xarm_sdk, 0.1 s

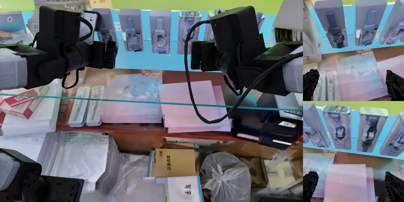R 361 -104 147, 84 12 -53, 14 -99 0, 93. L 361 207 140, 83 -11 -55, -14 -99 -1, 94. Camera -81 -4 539, 56 10 -82, 10 -99 -5
right.set_servo_cartesian([361.3, -103.7, 146.8, -179.6, -57.7, 7.7])
right.set_gripper_position(841)
left.set_servo_cartesian([361.0, 207.4, 139.6, -178.6, -56.4, -9.2])
left.set_gripper_position(847)

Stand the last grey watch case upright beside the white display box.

right.set_servo_cartesian([361.3, -103.7, 146.8, -179.5, -57.8, 7.6])
right.set_gripper_position(850)
left.set_servo_cartesian([360.5, 207.6, 142.9, -179.0, -56.9, -8.7])
left.set_gripper_position(850)
